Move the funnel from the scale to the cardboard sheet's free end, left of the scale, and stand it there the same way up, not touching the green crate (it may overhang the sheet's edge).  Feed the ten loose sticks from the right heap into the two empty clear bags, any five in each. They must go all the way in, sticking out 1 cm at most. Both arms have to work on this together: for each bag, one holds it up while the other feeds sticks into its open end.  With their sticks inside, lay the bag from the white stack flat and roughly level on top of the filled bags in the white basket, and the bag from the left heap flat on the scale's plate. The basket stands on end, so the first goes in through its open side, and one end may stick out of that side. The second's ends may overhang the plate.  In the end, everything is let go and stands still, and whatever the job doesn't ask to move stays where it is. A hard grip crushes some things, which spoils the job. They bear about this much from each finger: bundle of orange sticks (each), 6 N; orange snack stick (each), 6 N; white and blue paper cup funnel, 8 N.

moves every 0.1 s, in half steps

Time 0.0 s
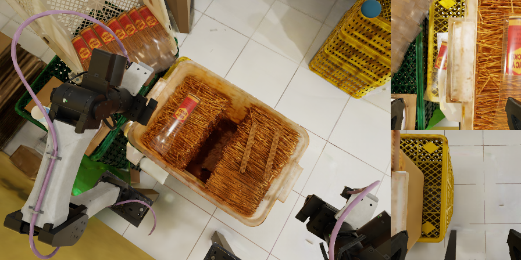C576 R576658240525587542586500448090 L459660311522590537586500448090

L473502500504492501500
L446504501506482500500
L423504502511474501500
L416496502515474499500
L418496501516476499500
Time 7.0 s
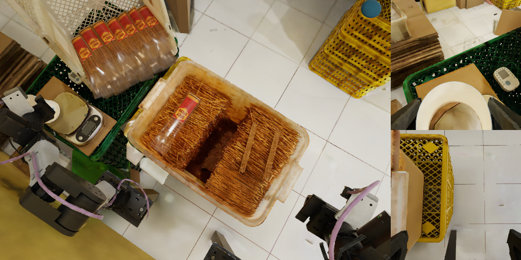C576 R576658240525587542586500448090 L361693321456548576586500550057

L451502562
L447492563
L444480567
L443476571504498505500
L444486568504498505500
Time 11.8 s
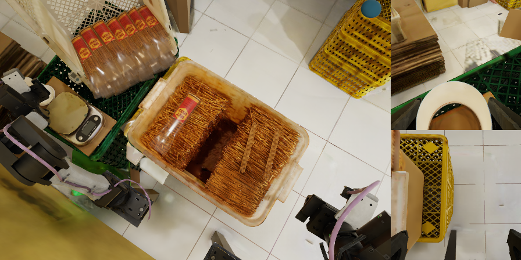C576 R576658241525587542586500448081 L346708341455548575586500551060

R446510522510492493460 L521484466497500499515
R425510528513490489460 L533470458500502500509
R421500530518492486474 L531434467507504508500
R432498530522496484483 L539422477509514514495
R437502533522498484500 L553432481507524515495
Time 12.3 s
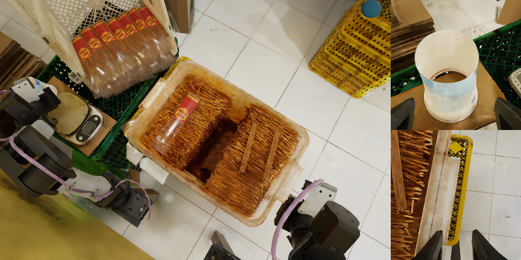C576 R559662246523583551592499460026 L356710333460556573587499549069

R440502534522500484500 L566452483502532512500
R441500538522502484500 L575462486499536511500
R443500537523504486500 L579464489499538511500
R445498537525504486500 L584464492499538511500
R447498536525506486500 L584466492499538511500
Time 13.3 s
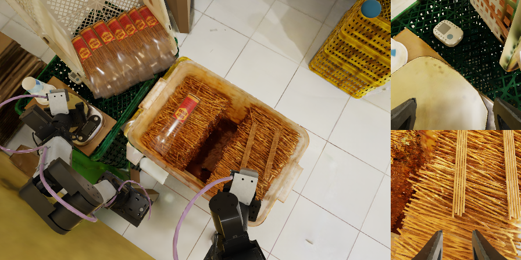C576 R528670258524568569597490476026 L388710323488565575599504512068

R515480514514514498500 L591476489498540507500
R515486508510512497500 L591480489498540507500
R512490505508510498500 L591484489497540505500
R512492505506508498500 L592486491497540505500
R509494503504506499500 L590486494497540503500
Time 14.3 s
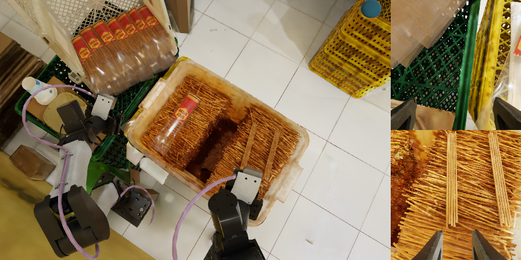C576 R529668259529564571595491470026 L425713318523576561592503462068

L579490523497536505500
L575490530497536505500
L545478534504524505500
L540476538506522504500
L539476536506522504500
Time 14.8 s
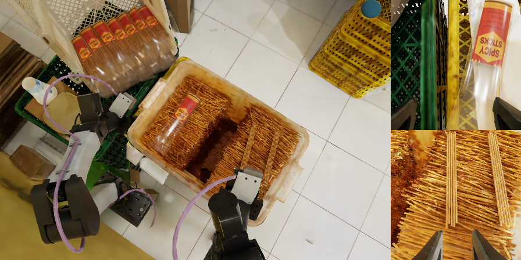C576 R530668259529564571595491470026 L438717319533581548583499444068

L546478538505524503500
L532476534507518502500
L525474532509514501500
L524474530509512501500
L527474531509514501500
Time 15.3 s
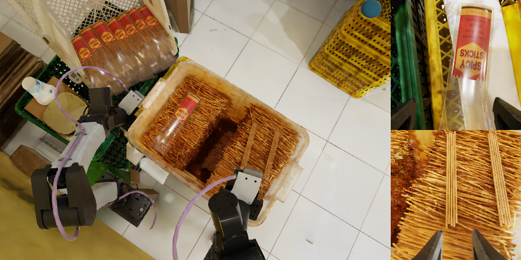C576 R530668259529564571595491470026 L444718321537583542577497436068

L525474532509512501500
L521474531508510499500
L521474531510510499500
L520474529510510499500
L520474529510512499500
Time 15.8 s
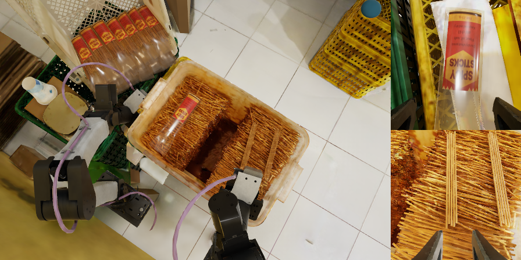C576 R530668259529564571595491470026 L448719321539584537573496432068

L516472531510508499500
L512470530512506498500
L509470527512504498500
L506470525512504498500
L506470525512504498500
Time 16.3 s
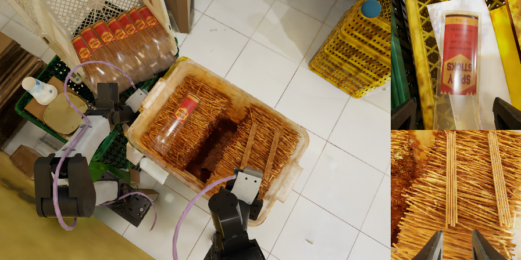C576 R530668259529564571595491470026 L449719322540584537572496431068

L506470525512504498500
L505472523510504499500
L505480515508502498500
L504488507
L504494501
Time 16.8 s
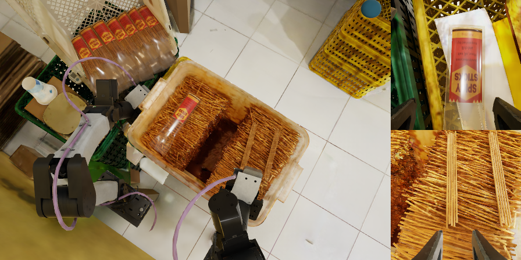C576 R529668259528564571595491470026 L450716325540583539571499430068

L504494501
L503496501
L503496501
hold
hold
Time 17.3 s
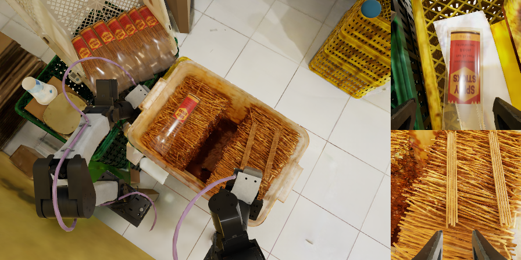C576 R529668259528565571595491470026 L450716325541582540571499429067

hold
hold
hold
hold
hold
R502504520 L511520494498504501500
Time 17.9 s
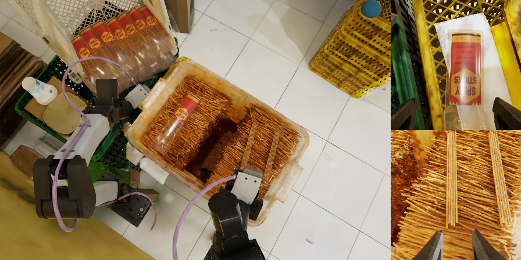C576 R530668259529565571595491470026 L450715326541582540570500429067

R507512542 L525538492498508501500
R507520554 L525552494498508501500
R501522563 L518560496
R496524547504494501500 L508558504
R496528533504494501500 L503552510
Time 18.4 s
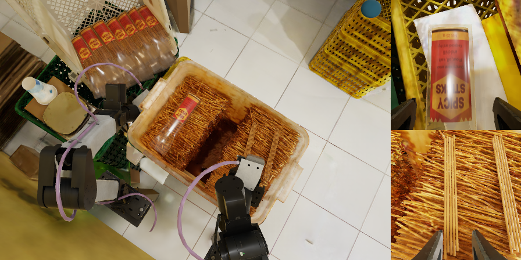C576 R532671266530566569595490469026 L455723324543582538567499426067

R495528518504496501500 L501538508
R495528512 L498528507
R495520510 L497518503
R496514508 L496516501
R497512505 L496518495494496502500
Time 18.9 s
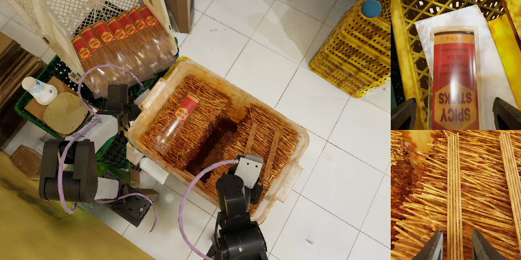C576 R532674268528564571595491470026 L455725326544580540567501426067

R497514505 L496520493494496502500
R497516503 L495520491492496502500
R497516503 L496518493494498502500
R499514503 L495512497
R498510501 L496506499
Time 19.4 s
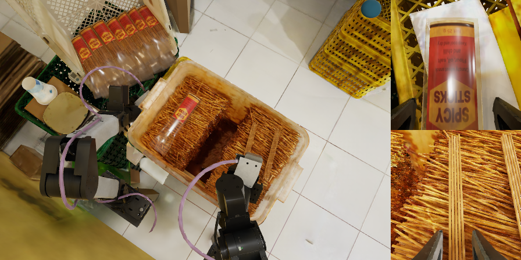C576 R531674268528563572595492470026 L455727325543581538567499426067

R499512498 L497502499
R499512498 L498502501
R499512496496498499485 L496490501501500502481
R501512496493498498485 L494478502500500500481
R498502494494498500491 L490460501497496499490
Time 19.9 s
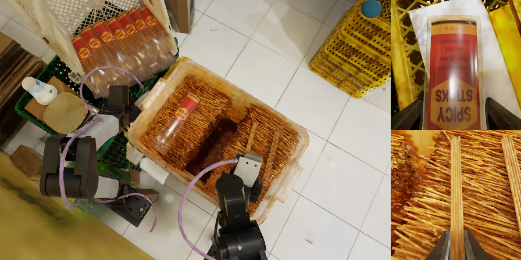C576 R531674269528563573595492470012 L455728325543582538568498426053

R498494494 L487440500497494497500
R494480494 L482416502493486490500
R491468492 L475404502486476482500
R473452496496490499500 L475402493479472475506
R456436502499480498500 L480404483474470471500
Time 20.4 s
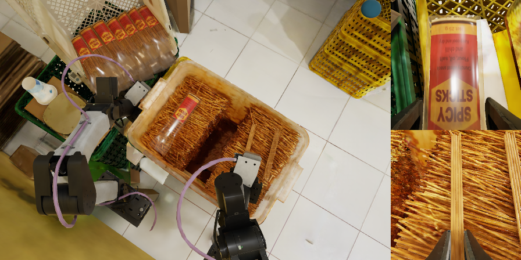C576 R531674268528566569595489472011 L451715327543581540575493434053

R435428508502472499500 L482406476471470467500
R428428511502466499500 L484404476471468467500
R423434510501464497500 L484402478471468467500
R421438509501464497500 L484400478473468469500
R417444510499462498500 L483400480478462478500
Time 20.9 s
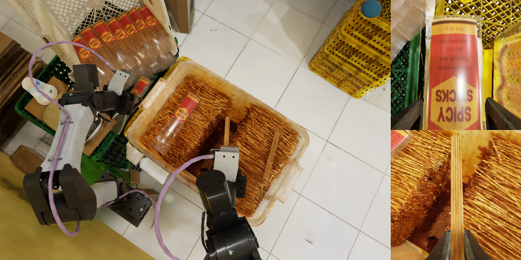C576 R516664270512568572599488495011 L444698326547580538585471456053

R415446511500462500500 L481400479483456487500
R415450511500460500500 L479398481487452494500
R412452507502460499500 L471400488488448502500
R410452508502460499500 L467404494489446504500
R410452508502460499500 L465410495487444506500
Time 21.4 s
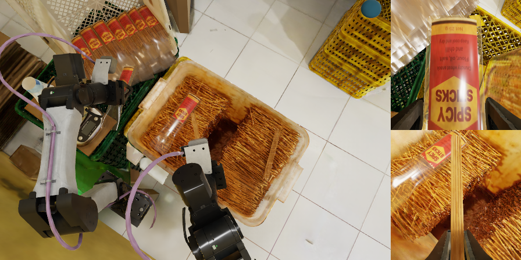C576 R499660272495572569597487520011 L439680327536581546593468484053

R411452510502460499500 L473418496487444506500
R410452508503460501500 L482422497490444507500
R410454506503460501500 L495430504494442506500
R413454505503462501500 L499442509497442505500
R436460504503472501500 L496462508497452503500
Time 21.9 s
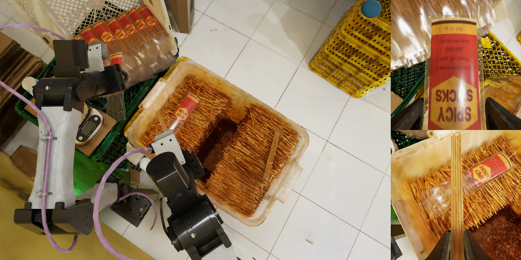C576 R483656274479574564589488543011 L440666329518583552595471513053

R463464502505482503500 L499472515499454503500
R482470497505490503500 L502474518501456504500
R491470497508494504500 L509470522504458505500
R492468501508498504500 L501472515505468503500
R492466501508498504500 L494472513505470503500
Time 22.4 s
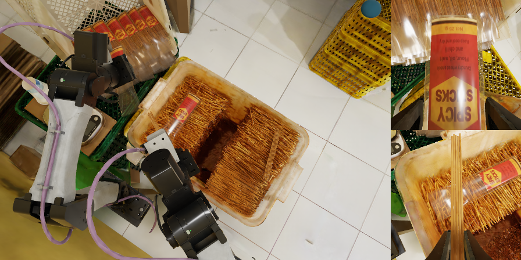C576 R481656274477575562587488548011 L443664332506584554591472532053

R492466501508498506500 L495474510506472504500
R492470502508498504500 L500474513506476504500
R494482502505500503500 L502476512506478504500
R496488501 L497476509504478505500
R499494503 L499476509504478505500
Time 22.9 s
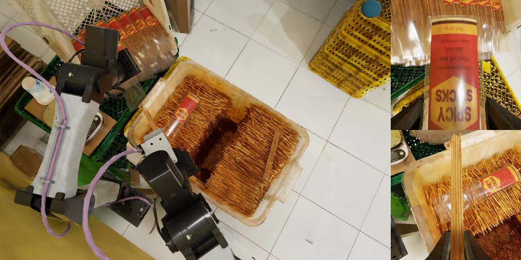C576 R479653274475573563587488549011 L445662335499583556587473542053

L498476507506480504500
L494480502503486503500
R503498503 L489484499503490503500
L489484499503494503500
L491484499503494503500
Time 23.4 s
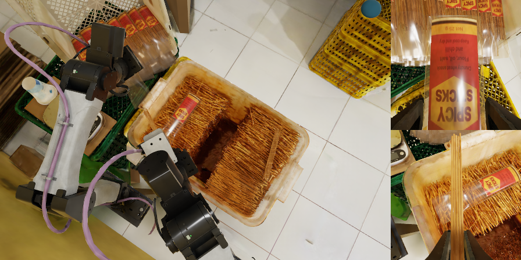C576 R479653274475573563587488549011 L446661336496583556584473547053

L491484499503496503500
L493486498
L493488498
L495492497
L497494499
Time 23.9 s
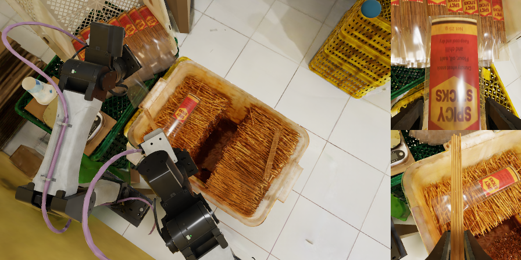C576 R480652274475573564587488548011 L445659336494582557584474548053

L499496498
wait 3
L506498492
L510498486
L514498479
L514498470
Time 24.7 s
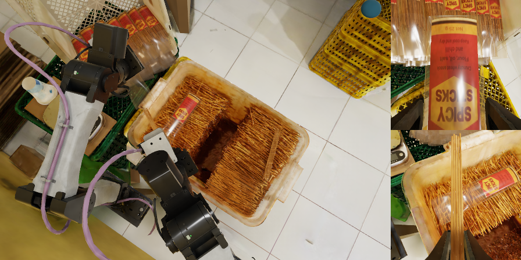C576 R479652274475573564587488548011 L447658335494582557584473547053

L512500465
L509504463
L507508464
L507508464
R496500506 L507510464
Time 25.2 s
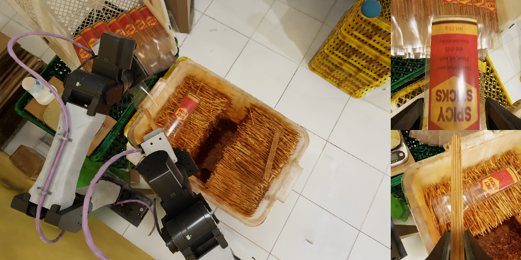C576 R479652274475573564587488548011 L450657329495581558584472546053

R492500513 L507508464
R481500531 L502510472
R472502549 L496510482496496501500
R468504557497500499500 L493512490496496501500
R470506552 L493512492
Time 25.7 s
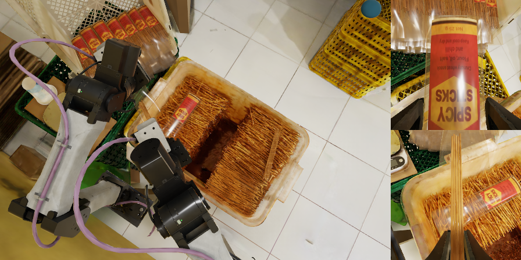C576 R475652281475572564587488548011 L452657326494581558584472547053

R478502541 L496512493
R489504525 L496512493
R494506519 L496510493
R495508518494500496500 L497504497
R494508521494500496500
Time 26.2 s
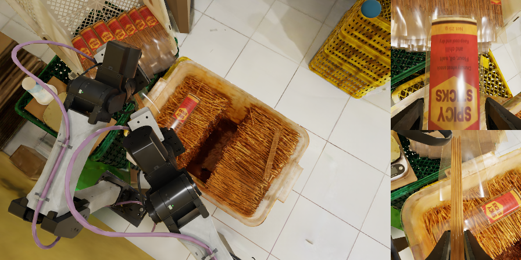C576 R472651286475572565587488548011 L451658325493582557584473548053

R494510521494500496500
R495514518494500496500
R495514518494500496500
R497514516494500496500
R501514510494500496500
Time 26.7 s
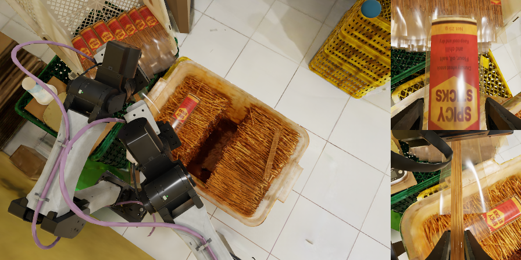C576 R470651289475572565587488548011 L451658325493582557584473548053

R504514505494500496500
R506512504494500496500
R504512505495500497500
R504512505495500497500
R503512503495498497500
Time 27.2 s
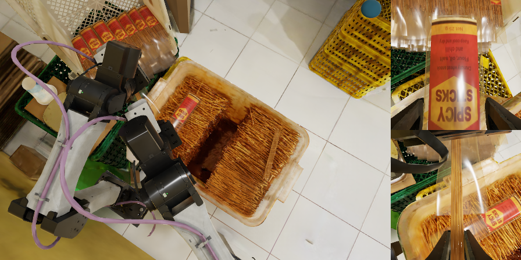C576 R470652290476573564587488547011 L451658325493582557584473548053

R500510500
hold
hold
hold
hold
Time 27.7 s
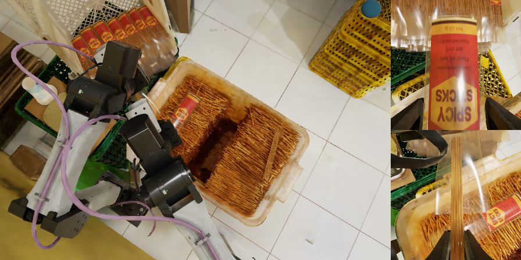C576 R471653290476574562587488548011 L451658325493582557584473548053

hold
hold
hold
R512494479500502500514 L494502514
R522492459500502500514 L486504530
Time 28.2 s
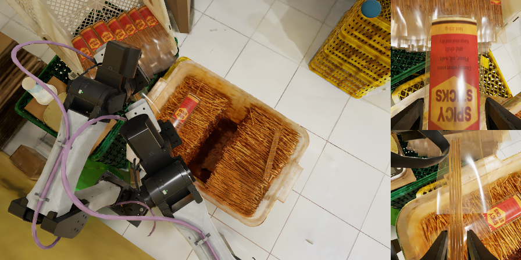C576 R470653290475574562587488549017 L451658325493582557584473548053

R537490440500502500508 L490508533493496490500
R544480429 L497510535485490480500
R556476433508508504500 L509506527479488469500
R565486441508516504500 L516504516477484461500
R576502456507524502500 L516506505474480458500
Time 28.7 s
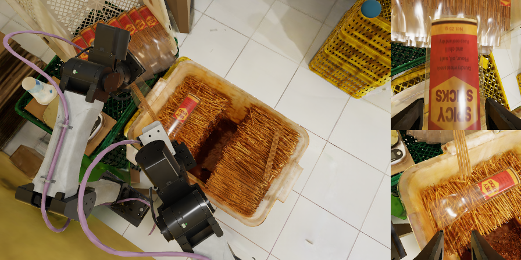C576 R480653276477575562587488547024 L449660330499587548576469557053

R584508473509532503500 L517510501469480455500
R590510479509536503500 L518514498466478454500
R591508481512536505500 L520516498466478454500
R591502481513536506500 L522514495466478454500
R590502479514536506500 L522512495466478452500
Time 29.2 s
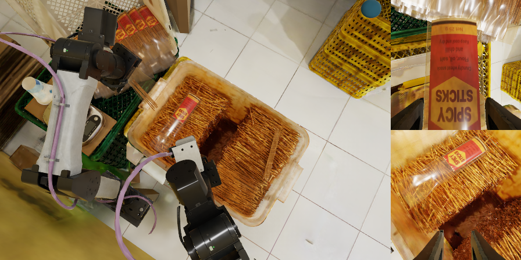C576 R497656270489574567595487530024 L450662331515593533558465573053

R590504479514536504500 L522510497468478452500
R588508480512536505500 L522510497466476452500
R590510479512536505500 L525510498466478452500
R590512479511536503500 L525508498466478452500
R589512477511536503500 L523506499468478454500
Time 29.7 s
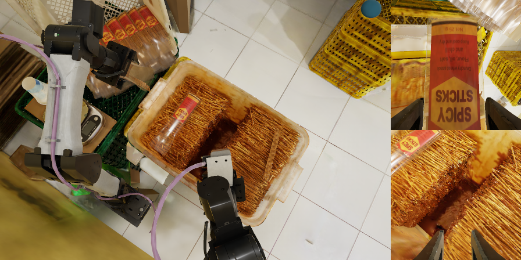C576 R513659266501571570599488511024 L451665331532592521539467586053

R587510478511534503500 L523502499471478457500
R589512477511534503500 L521498501481484466500
R587514476511534503500 L518496505488490476500
R587514476511534503500 L511498515494496489500
R584514475511532503500 L504504526497500499500
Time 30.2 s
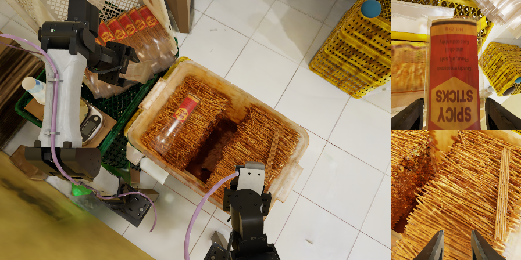C576 R532663260517568571599489487024 L453665332544588516527470591053

R585514477511532503500 L496514546504508513500
R581514476511530503500 L489522556509516527500
R550510486509518501500 L483528564514520537500
R522504495507508502500 L482530567515524541500
L480530567517526545500
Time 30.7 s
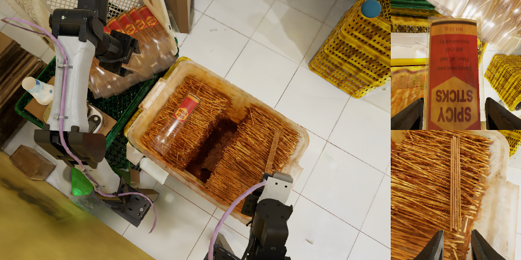C576 R544664256528566570595491471024 L450669343530594519539470587053

R497502503 L475528573519526546500
R499502503 L474530576519526546500
L474530576520528548500
L473528580522528548500
L473528580522528548500
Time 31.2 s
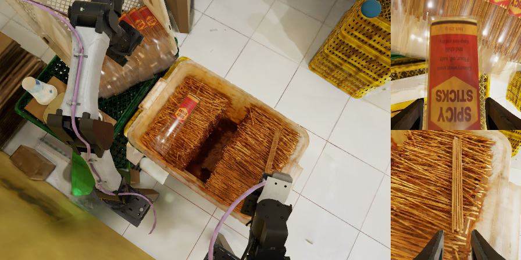C576 R544665256527565571595492471024 L446674355507596526560475576053

L475524584522526550500
L475522586524526549500
L476522590524528549500
L475522590524528549500
L474530588522526550500
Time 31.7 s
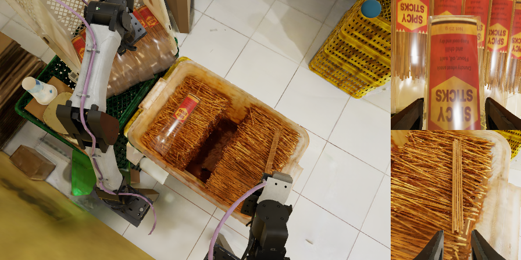C576 R544665256527565571595492471024 L442678368486591540577485562053

L475536586520526550500
L484528568514520537500
L487526563515518533500
L487524559514514529500
L491524549512512524500
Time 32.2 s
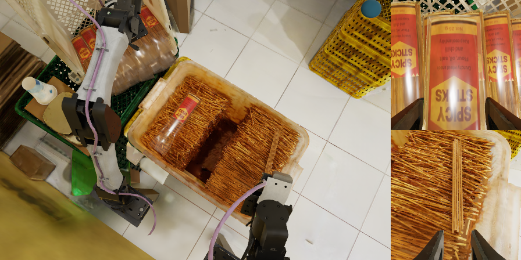C576 R544665256527565571595492471024 L438682377472583548585498552053

L493524544509508516500
L496526539505506509500
L498530534504504505500
L498530526
L497526524
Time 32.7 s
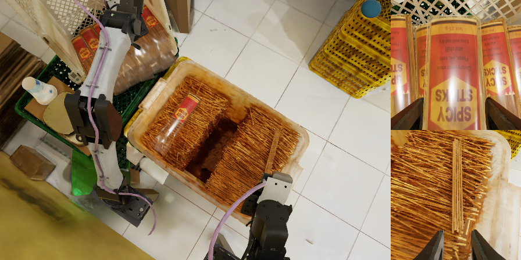C576 R544665256527565571595492471024 L438685381471580552587500550053

L497528522
L497530522
L497536522
L496534520
L495530518
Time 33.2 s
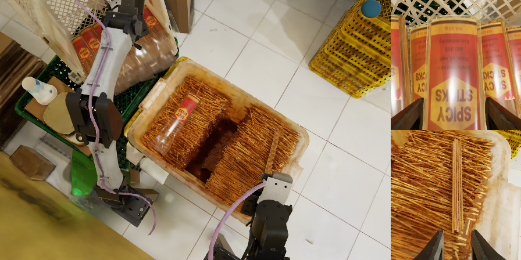C576 R544665256527565571595492471024 L438687382471580553587500549053

L495524516
L494522514
L494522513
L494522513
L495520510
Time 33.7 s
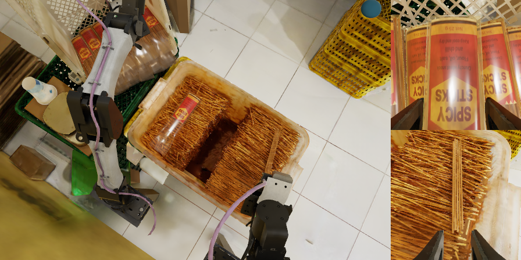C576 R544665256527565571595492471024 L438688383471580553587500549053

L496512506
L497504503
hold
hold
hold
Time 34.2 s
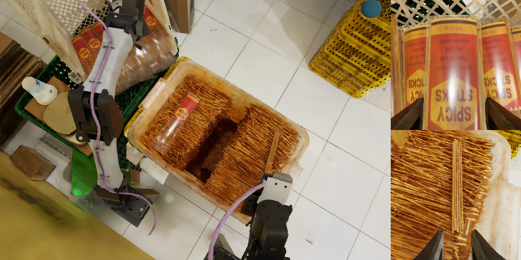C576 R544665256527565571595492471024 L437690384471580553587500549053

hold
L499496498500500500520
L500496500498500501520
L499472498498500501513
L499446498
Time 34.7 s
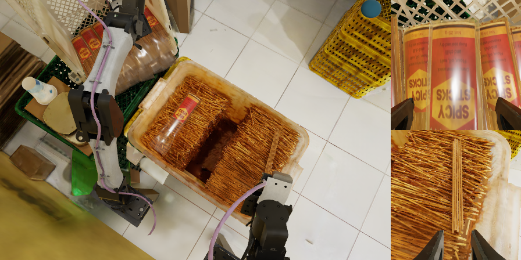C576 R544665256527565571595492471024 L437690384470580552587501549072

L509436476500508500500
L519442450498516501500
L529458421494524502500
L540442416499530498500
L548426419505534496500
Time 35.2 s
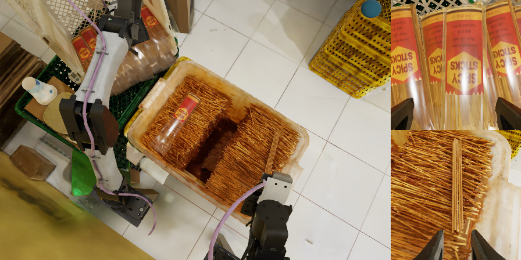C576 R544665256527565571595492471024 L437684374473582550591505541072

L558422427511536494500
L561430428509538495500
L558440427506538494500
L556444427506538494500
L555446423504538494500
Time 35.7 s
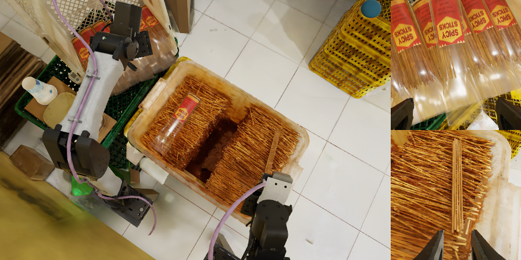C576 R544665256527565571595492471024 L445675359484582555597504523072

L556446421504538494500
L556446419504538494500
L554452413501538496500
L553458411499538496500
L555464409499538496500
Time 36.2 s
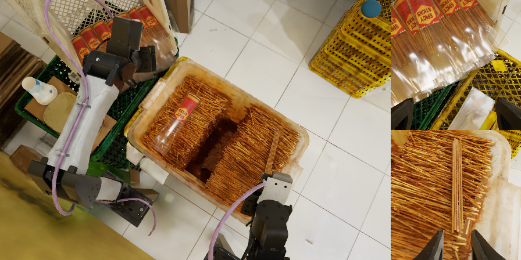C576 R544665256527565571595492471024 L453667346496581559600503502072

L556470406496538495500
L558476406496540495500
L558478408496540495500
L560488407497538497494
L563492408497538497494
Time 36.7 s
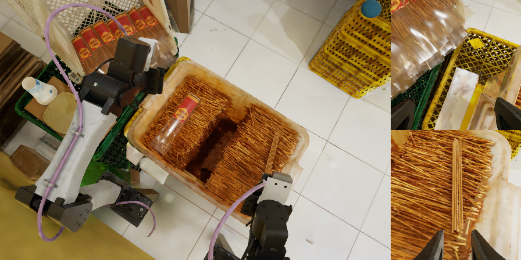C576 R544665256527565571595492471024 L461663332508581558598503482070

L563500410497536497500
L562504413496534495500
L561510417498534494500
L563514421498534494500
L561512428498532494500
